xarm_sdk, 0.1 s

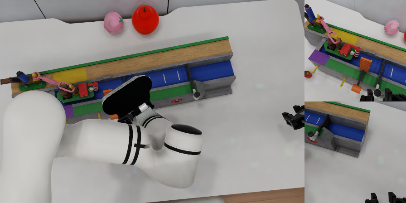R 291 -315 171, 32 14 -94, 41 -91 0, 28. L 349 80 169, 43 25 -87, 50 -86 0, 28. Camera 165 48 932, 25 -3 -97, -12 -99 0
right.set_servo_cartesian([291.0, -315.5, 171.2, 179.9, -20.6, 24.5])
right.set_gripper_position(382)
left.set_servo_cartesian([349.2, 80.3, 169.2, -180.0, -30.0, 30.2])
left.set_gripper_position(381)

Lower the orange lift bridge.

right.set_servo_cartesian([291.1, -315.5, 171.2, 179.8, -20.6, 24.6])
right.set_gripper_position(378)
left.set_servo_cartesian([369.4, 95.4, 185.7, -180.2, -30.4, 23.3])
left.set_gripper_position(380)
